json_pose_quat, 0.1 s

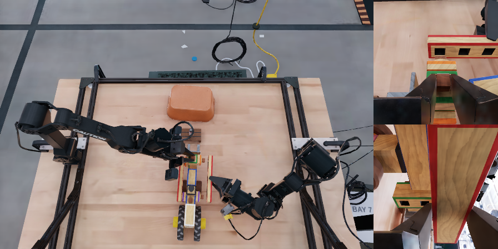R -109 -81 121, 56 83 0, 1 -1 100, 31. L -37 -8 149, -4 -81 -58, -100 6 0, 13. Camera -298 -4 1021, 41 1 -91, 0 -100 -1
{"right": {"position": [-0.109, -0.081, 0.121], "rotation": [0.202, 0.212, 0.674, 0.678], "gripper": 0.031}, "left": {"position": [-0.037, -0.008, 0.149], "rotation": [0.331, 0.610, -0.647, 0.315], "gripper": 0.013}}

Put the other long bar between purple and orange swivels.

{"right": {"position": [-0.108, -0.074, 0.121], "rotation": [0.201, 0.209, 0.675, 0.678], "gripper": 0.000}, "left": {"position": [-0.037, -0.007, 0.149], "rotation": [0.331, 0.610, -0.648, 0.314], "gripper": 0.000}}
